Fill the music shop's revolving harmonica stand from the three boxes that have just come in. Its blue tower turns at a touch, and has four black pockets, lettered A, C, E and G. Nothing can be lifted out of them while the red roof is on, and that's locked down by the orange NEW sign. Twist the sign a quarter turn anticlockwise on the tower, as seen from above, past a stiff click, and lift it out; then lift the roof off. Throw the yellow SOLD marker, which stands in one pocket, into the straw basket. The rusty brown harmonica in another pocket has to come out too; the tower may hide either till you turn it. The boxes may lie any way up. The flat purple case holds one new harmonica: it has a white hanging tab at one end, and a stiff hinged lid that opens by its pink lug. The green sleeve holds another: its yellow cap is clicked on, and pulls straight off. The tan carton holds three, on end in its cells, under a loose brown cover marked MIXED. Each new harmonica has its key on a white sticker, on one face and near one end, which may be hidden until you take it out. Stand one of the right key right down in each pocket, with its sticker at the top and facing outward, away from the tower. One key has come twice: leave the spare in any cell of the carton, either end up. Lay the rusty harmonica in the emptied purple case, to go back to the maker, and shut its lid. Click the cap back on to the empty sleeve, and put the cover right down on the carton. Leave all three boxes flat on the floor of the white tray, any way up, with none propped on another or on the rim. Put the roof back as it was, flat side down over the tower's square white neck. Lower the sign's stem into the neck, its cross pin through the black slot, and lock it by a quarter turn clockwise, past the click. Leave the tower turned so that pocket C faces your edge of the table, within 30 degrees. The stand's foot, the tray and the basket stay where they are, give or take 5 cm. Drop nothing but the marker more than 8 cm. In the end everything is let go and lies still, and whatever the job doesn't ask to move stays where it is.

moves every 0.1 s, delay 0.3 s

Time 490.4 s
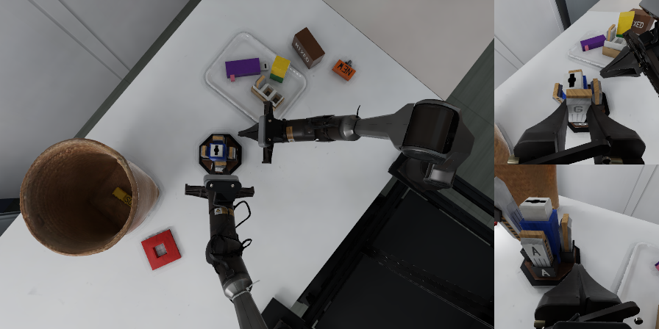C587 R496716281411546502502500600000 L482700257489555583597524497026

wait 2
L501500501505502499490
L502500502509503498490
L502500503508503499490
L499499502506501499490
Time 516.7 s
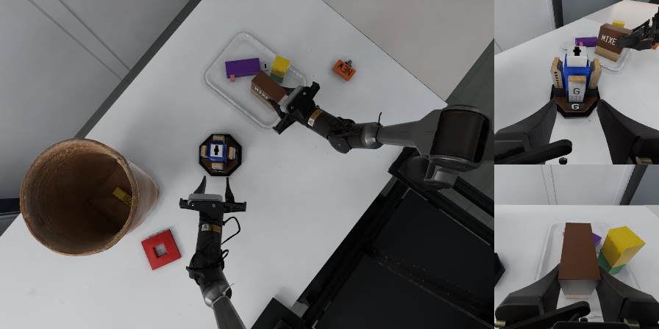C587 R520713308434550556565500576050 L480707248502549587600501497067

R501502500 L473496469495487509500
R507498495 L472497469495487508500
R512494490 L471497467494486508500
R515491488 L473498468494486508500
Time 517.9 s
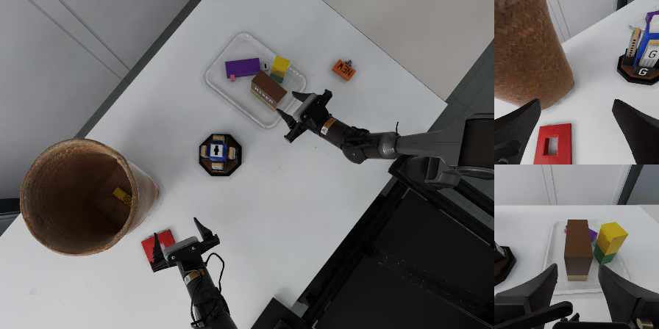C587 R527709302435550557566501575058 L455699217452554569588531537100

R502497499 L480505458490487501500
R502498500 L483507456490487499500
R502498499 L485509455489487497500
R502498499 L487510456489487496500
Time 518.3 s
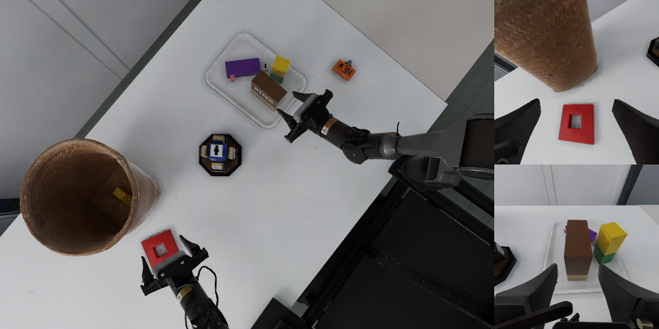C587 R527709302435550557566501575058 L447699204440558556580538547100

R502498499 L491513456489488493500
R502498500 L493514457489488492500
R502498500 L495512462491489491500
R501498500 L498515467490490489500
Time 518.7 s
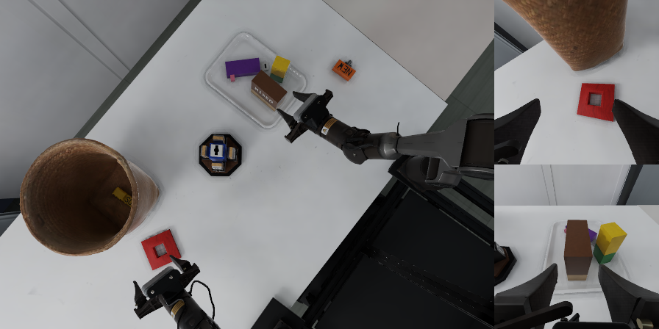C587 R527709301435550557566501575058 L442701190435565540574541554100

R501498500 L499510479495495490500
R501498500 L502514478495497486500
R501498500 L505520488498502482500
R501498500 L510525498501505477500
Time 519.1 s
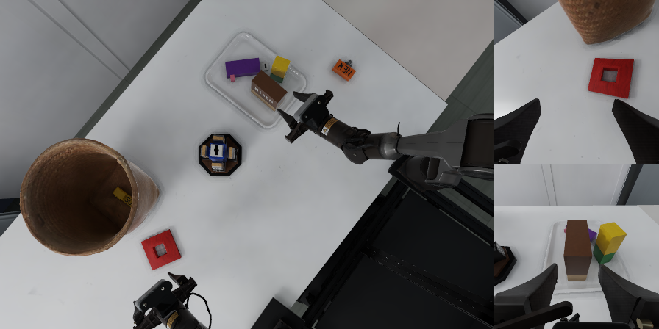C587 R527709301435550557566501575058 L441706178438574524571540558100

R501498500 L511524518505510477500
L509520531508513479500
L504514538509515485500
L501510538509514489500
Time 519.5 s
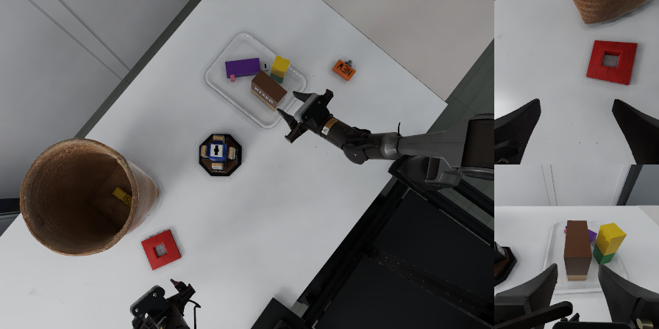C587 R527708301435550557566501575058 L442711174452585523577527558100

L500507534508512492500
L501505527506510493500
L502507522505508495500
L502508520503506496500
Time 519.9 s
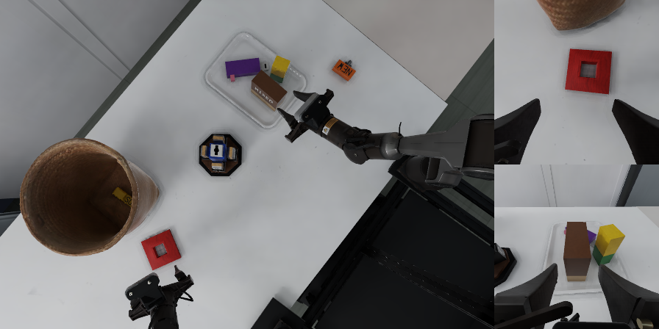C587 R527708302435550557566501575058 L442715184469588536587510549100

L502509518502506497500
L502508516502505497500
L502507514502504497500
L502507513502504497500
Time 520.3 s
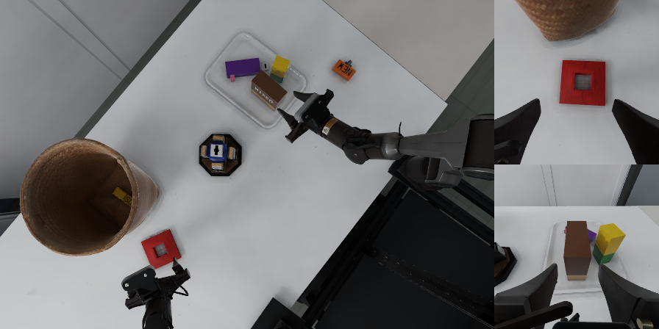C587 R527708301435550557566501575058 L441717189474587542589505544100

L502507514502504497500
L502507514502505498500
L503505511502504498500
L504503509501503498500
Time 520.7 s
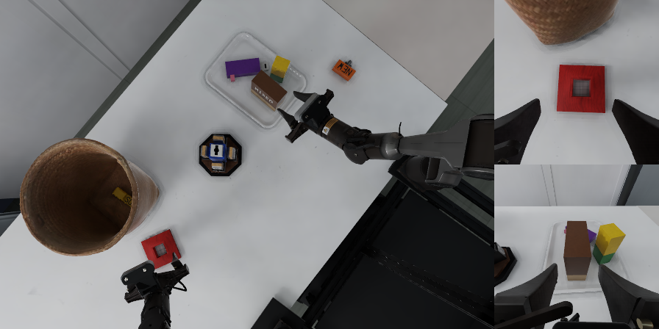C587 R527708301435550557566501575058 L440719192475587544590504543100

L504502507501503498500
L504502506501503498500
L504502506501503498500
L504502506501502498500
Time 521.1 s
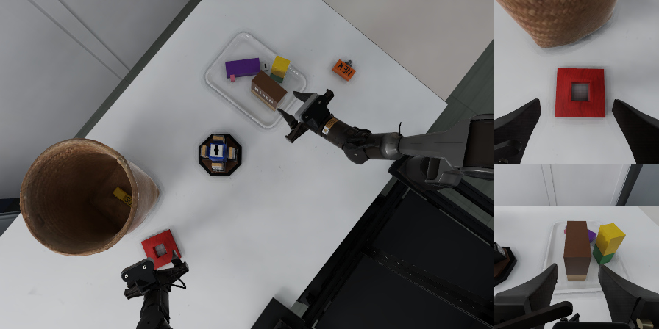C587 R527708301435550557566501575058 L440720193476586545591503542100

L504502506501502498500
L504502505500502498500
L504503505500502498500
L504503505500503498500
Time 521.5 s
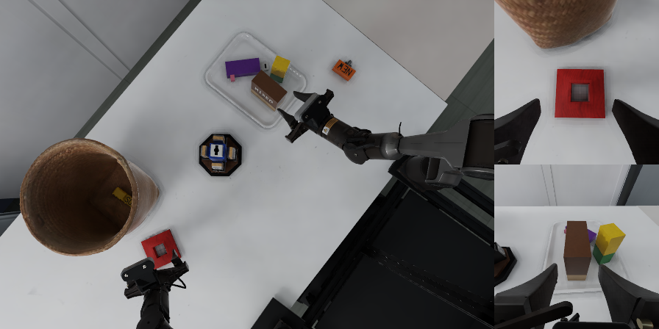C587 R527708301435550557566501575058 L440719194476586545591503542100

L504502505500503498500
L504502505500503498500
L504503505500502498500
L504503505501502498500
L504503505501502497500
L504503505500503498500
L505503505500502497500
L504503505500503498500
L504503505500503498500
L504502505500503498500
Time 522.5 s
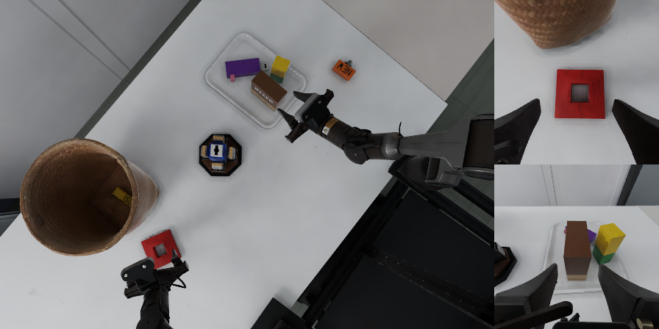C587 R527708301435550557566501575058 L440719194476586545591503542100

L504502505500503498500
L505503505501503498500
L505503505501502498500
L505503505500502497500
L505503504500502497500
L505503504500502497500
L505503505500503498500
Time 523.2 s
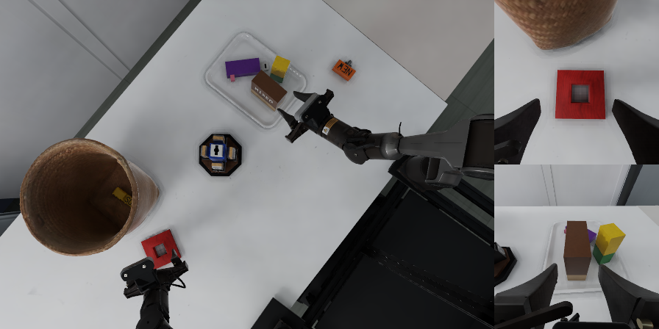C587 R527708301435550557566501575058 L439719194476586545591504542100

L505503505500503498500
L505503505500503498500
L505503505500503498500
L505503505501503498500
L505503505500503498500
L504502504500502498500
L504502504
L503502504
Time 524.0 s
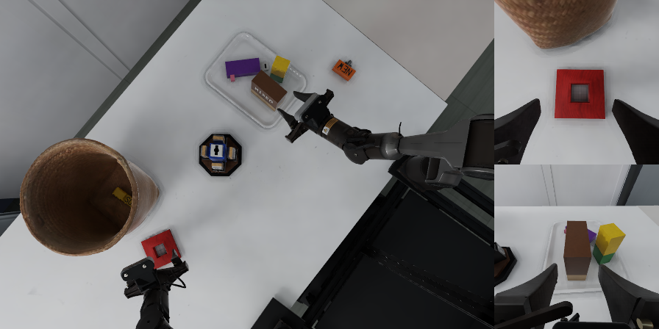C587 R527708301435550557566501575058 L440720194476586545591503541100

L503501504
L503501504
L503502503
L503502503
L503502503
L503502503
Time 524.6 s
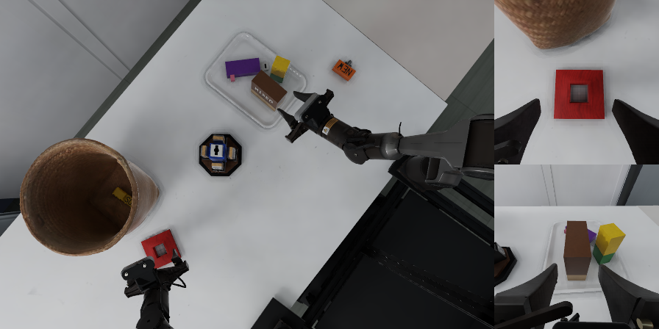C587 R527708301435550557566501575058 L440720194477586545591503541100

L503502503
L503501503
L502501502
hold
hold
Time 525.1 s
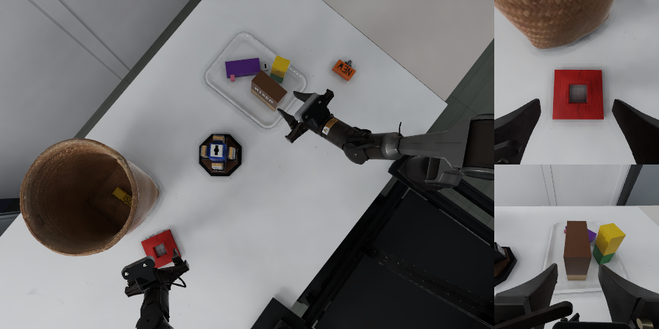C587 R527708301435550557566501575058 L440720195478586545591502540100

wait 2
L499507504
L498512507
L497512506
L495510506
L493509505
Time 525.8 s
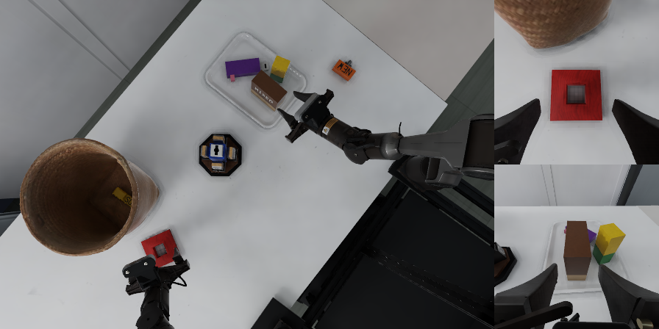C587 R527708301435550557566501575058 L441721195480587546592501540100

L493508504
L494505502
L494505502
L494505503
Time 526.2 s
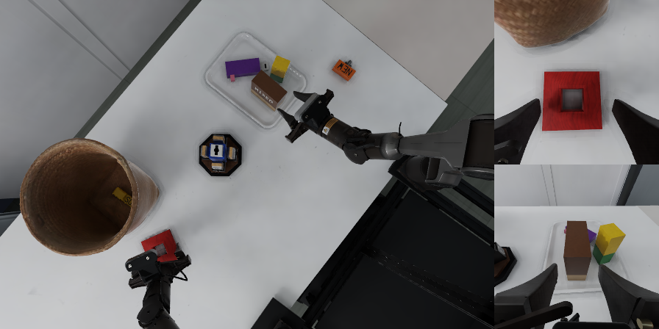C587 R527708301435550557566501575058 L441726198481587546592499539100

L494506504500499501500
L494507504
L495505502
L496502500
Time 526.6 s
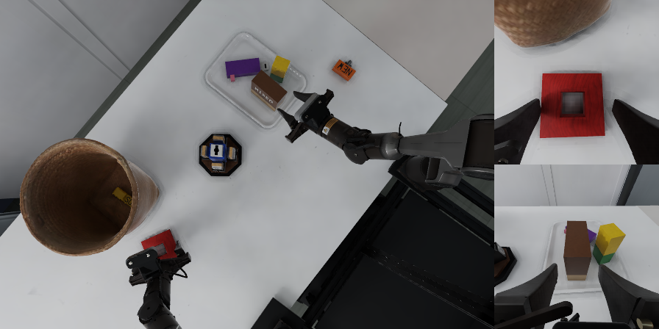C587 R527708301435550557566501575058 L440728199481587546592499539100

L496500500
L496500499
L496500499
L496499499
